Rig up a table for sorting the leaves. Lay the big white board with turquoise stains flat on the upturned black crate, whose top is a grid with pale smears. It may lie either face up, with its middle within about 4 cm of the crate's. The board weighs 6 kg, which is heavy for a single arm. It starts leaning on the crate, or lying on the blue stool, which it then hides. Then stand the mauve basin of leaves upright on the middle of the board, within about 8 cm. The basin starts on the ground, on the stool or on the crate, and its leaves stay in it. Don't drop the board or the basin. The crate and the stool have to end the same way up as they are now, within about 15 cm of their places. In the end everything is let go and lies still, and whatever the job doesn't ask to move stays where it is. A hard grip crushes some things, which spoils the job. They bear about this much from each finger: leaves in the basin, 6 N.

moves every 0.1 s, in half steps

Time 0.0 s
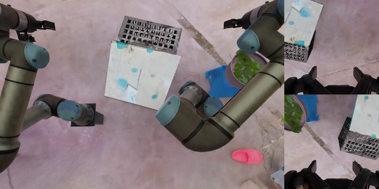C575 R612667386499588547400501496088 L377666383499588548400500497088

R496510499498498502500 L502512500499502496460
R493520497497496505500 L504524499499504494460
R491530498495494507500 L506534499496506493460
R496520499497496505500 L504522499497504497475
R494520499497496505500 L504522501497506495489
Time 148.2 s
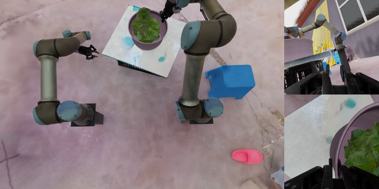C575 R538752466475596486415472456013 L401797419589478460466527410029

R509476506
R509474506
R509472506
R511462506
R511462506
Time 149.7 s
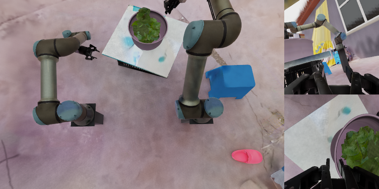C575 R543734469475596486415472457027 L401797419589478460466527410057

R516466509502500500505
R516466509
R516466509
R518466508
R521470510500500498529 L500500500500500500515
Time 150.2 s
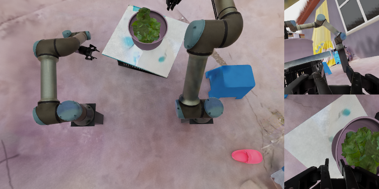C575 R546727471475596486415472457030 L401797419589478460466527410059

R523474511502500498529 L500500500500500500515
R523478511502500500529 L500500500500500500514
R521484510500500500517
R519480510500500500505
R516482509
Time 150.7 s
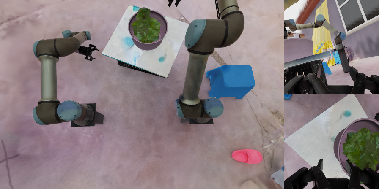C575 R550723473475596486415472456059 L401797419589478460466527410073

R518488506
R516488507
R514490507
R509492506
R509494504500500500529 L500500500500500500515
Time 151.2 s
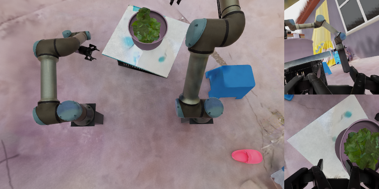C575 R553720474475596486415472456059 L401797419589478460466527410073

R511496504500500500529 L500500500500500500515
R513496505500500500529 L500500500500500500514
R511496506500500498517
R509496506500500498505
R509496504
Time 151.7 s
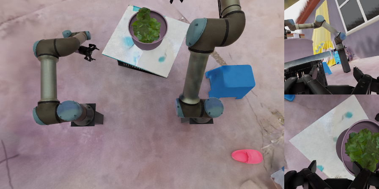C575 R555720475476596486414472456088 L401797419589478460466527410088

R509496504
R509496502
R509496502
R507498503
R509496504
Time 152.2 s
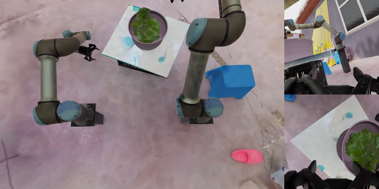C575 R556719476476596486414472456088 L401797419589478460466527410088

R507498505
R509496504
R507498503
R509496502
R507498503
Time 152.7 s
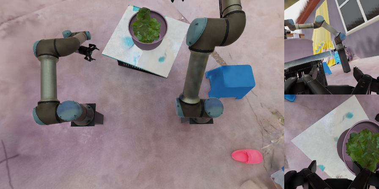C575 R557718476476596486414472456088 L401797419589478460466527410088

R509496504
R507498503
R507498503
R504500501
R504500501
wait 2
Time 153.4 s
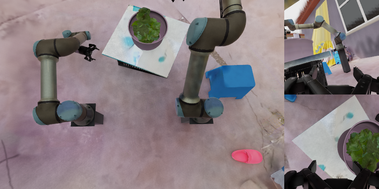C575 R557718477476596486414472456088 L401797419589478460466527410088

hold
hold
hold
hold
hold
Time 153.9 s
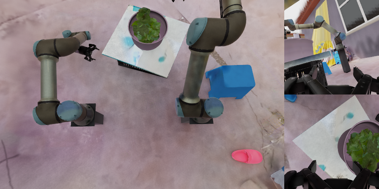C575 R558718477476596486414472456088 L401797419589478460466527410088

hold
hold
hold
hold
hold
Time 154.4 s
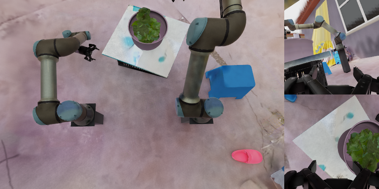C575 R558718477476596486414472456088 L401797419589478460466527410088

hold
hold
hold
hold
hold
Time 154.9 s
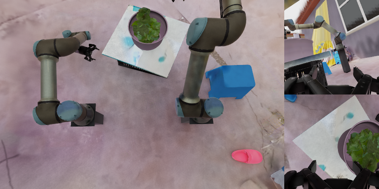C575 R558718477476596486414472456088 L401797419589478460466527410088

done
